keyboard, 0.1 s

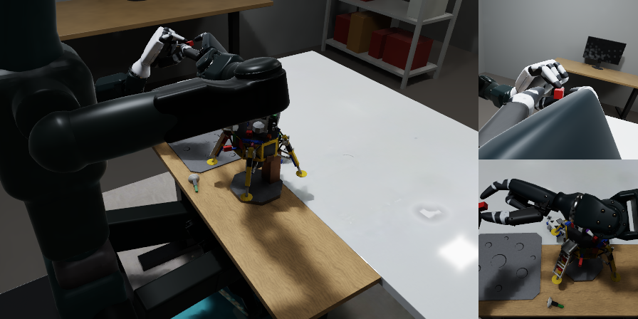R -135 364 1048, -65 0 76, 75 -19 64, 34, tips -29 54 215, -22 103 208, -28 67 143, -46 80 131, -69 90 130. L -144 374 1059, 91 -25 -33, -21 -96 17, 11, tips 9 78 217, 3 111 213, 16 74 153, 34 84 140, 58 94 142. Camera 747, 0 58 81, 100 1 0

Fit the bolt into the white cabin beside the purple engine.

R> s1 z7 L> x11
